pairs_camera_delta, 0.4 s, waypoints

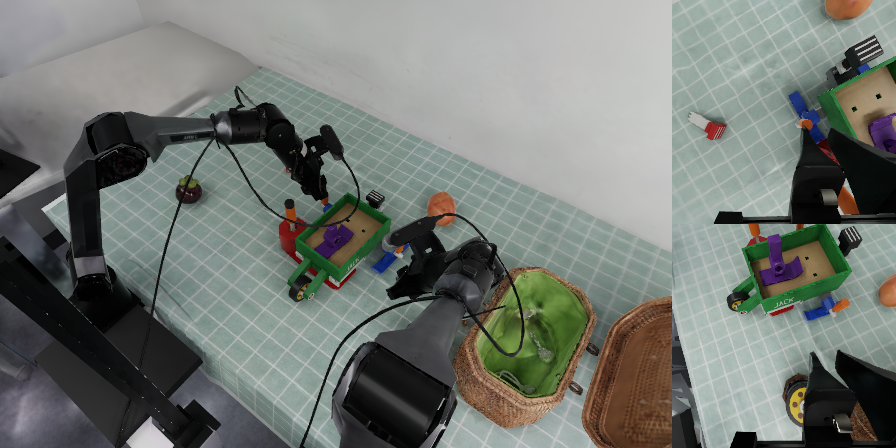R 132 98 799, -24 20 95, 86 -41 31, 28. L -34 -76 966, 35 44 83, 35 75 -55, 28. Camera 826, -1 -62 -79

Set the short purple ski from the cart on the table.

R: position x=+0 y=+0 z=+0 grip=+1 | L: position x=+8 y=+72 z=-128 rotation rx=+1.9 ry=-8.3 rz=-21.6 grip=+1
